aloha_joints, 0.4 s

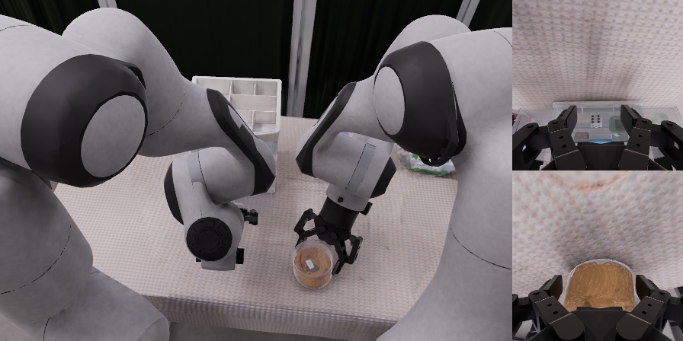R joints 22 17 -6 -147 36 132 -31, 287 -92 22, -50 29 -82, -50 -86 1, 85. L joints -24 -3 -1 -164 136 154 -25, 351 113 88, 66 3 -75, -5 100 0, 53. Camera -208 3 911, 64 6 -77, 10 -100 1
[-0.413, -0.059, -0.021, -2.867, 2.368, 2.685, -0.437, 0.63, 0.393, 0.305, -0.104, -2.561, 0.634, 2.299, -0.534, 1.00]

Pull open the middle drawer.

[-0.419, -0.070, -0.027, -2.881, 2.360, 2.679, -0.440, 0.47, 0.393, 0.305, -0.104, -2.561, 0.634, 2.299, -0.534, 1.00]
